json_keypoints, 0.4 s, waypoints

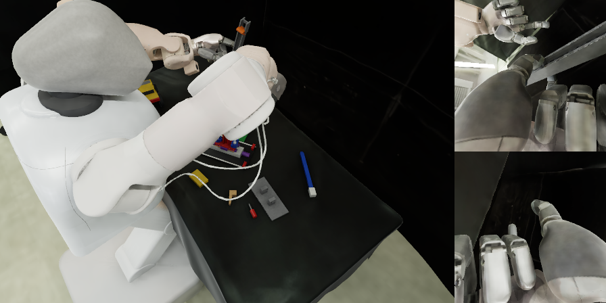R 555 -37 306, 33 76 -56, -31 64 70, 47, tips -51 -69 201, -47 -125 200, -22 -78 97, -3 -80 91, 16 -85 80. L 531 92 321, 26 -93 -26, 96 27 -1, 15, tips -41 84 193, -40 109 193, -25 78 97, -3 80 93, 15 86 83. Camera -18 -594 950, 36 49 -79, 80 -61 -1
{"right": {"points": [515.7, -128.5, 372.8, 565.5, -58.4, 282.7, 544.6, -15.3, 329.6], "thumb": [-51.1, -68.8, 201.0], "index": [-46.8, -125.0, 200.2], "middle": [-21.8, -78.3, 97.3], "ring": [-2.6, -79.6, 90.7], "little": [15.7, -85.5, 80.2]}, "left": {"points": [499.8, 203.4, 352.2, 547.8, 96.5, 321.1, 513.7, 86.9, 321.4], "thumb": [-40.5, 84.1, 192.8], "index": [-40.1, 108.7, 193.3], "middle": [-24.6, 78.4, 97.5], "ring": [-2.9, 80.1, 93.4], "little": [15.0, 85.5, 82.9]}}

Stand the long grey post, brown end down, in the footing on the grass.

{"right": {"points": [515.7, -128.5, 372.9, 565.9, -59.4, 281.6, 544.1, -14.4, 330.6], "thumb": [-51.0, -68.9, 201.0], "index": [-46.8, -124.8, 200.1]}, "left": {"points": [488.7, 164.9, 234.9, 545.5, 58.9, 228.2, 527.2, 50.9, 228.1], "thumb": [-40.6, 83.9, 192.9], "index": [-40.1, 108.8, 193.4], "middle": [-24.7, 78.4, 97.4]}}
